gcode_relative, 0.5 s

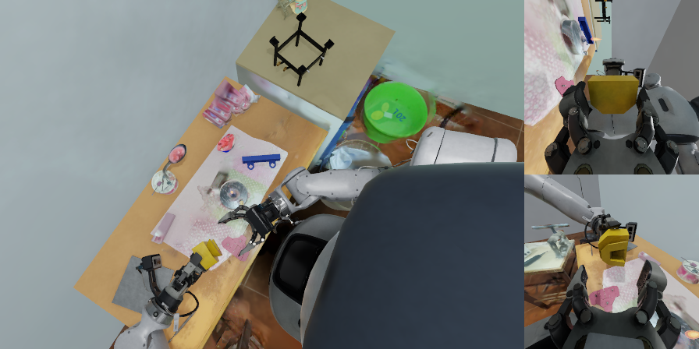R 310 23 227, 50 87 0, 87 -50 0, 93. L 355 90 223, -17 -98 -1, 1 -1 100, 83. Camera 228 -7 972, 10 -22 -97, -90 -43 0

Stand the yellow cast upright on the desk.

T1 G91 G1 X14.0 Y23.7 Z-2.1 A-0.1 B-0.4 C-0.2 S92.3
T2 G91 G1 X-0.3 Y-0.4 Z0.5 A0.0 B0.0 C0.0 S42.2
